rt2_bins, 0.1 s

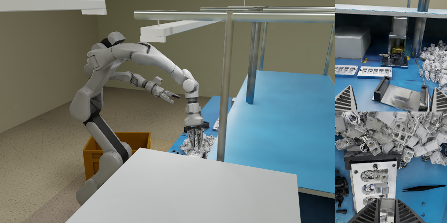R 630 -232 110, 21 -30 -93, 97 -5 23, 23. L 337 260 199, 93 0 -36, 1 -100 2, 119. Camera 993 -1658 848, -33 88 -34, 94 35 0

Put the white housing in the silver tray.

0 127 127 126 128 128 128 222 128 128 128 128 128 128 2
